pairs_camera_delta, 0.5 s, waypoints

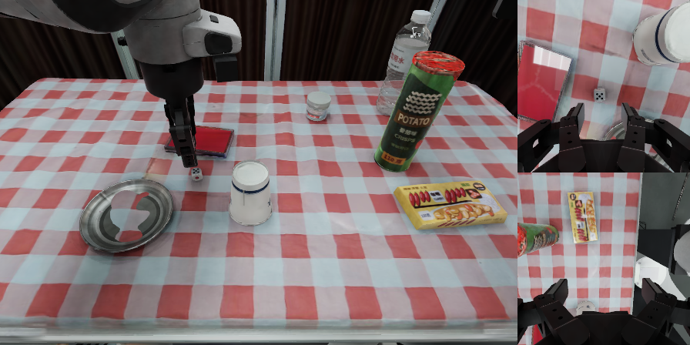R 225 -114 219, 0 73 68, 4 68 -73, 85. L -112 -41 453, -2 70 71, 20 70 -68, 44. Camera 377, 2 -69 -72

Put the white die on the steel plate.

L: position x=+1 y=+2 z=+7 rotation rx=+0.2 ry=+0.2 rz=+0.2 grip=+1
